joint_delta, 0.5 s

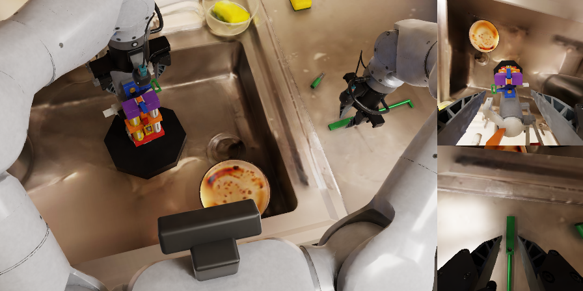R joints 36 -48 -93 -78 54 -27 46, 383 -385 167, -4 26 -96, 99 15 0, 27. L joints -52 -81 54 -83 -42 -35 -65, 446 74 384, 5 4 -100, -25 97 3, 80. Camera -71 19 1115, 43 -9 -90, -21 -98 0

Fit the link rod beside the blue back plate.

R507499499497501502506473 L500500500500500500500501
